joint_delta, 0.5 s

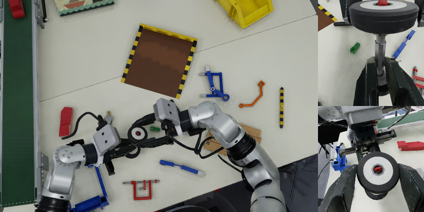R joints -41 -29 15 -2 35 40 56, 298 12 140, 11 97 -22, 97 -15 -20, 48. L joints -50 51 -37 5 -39 26 -63, 291 34 90, 2 -88 -48, -99 -9 12, 10. Camera 78 37 947, 32 -11 -94, -33 -94 0

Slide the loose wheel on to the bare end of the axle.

R500500501500500500501456 L492503503488493518504490
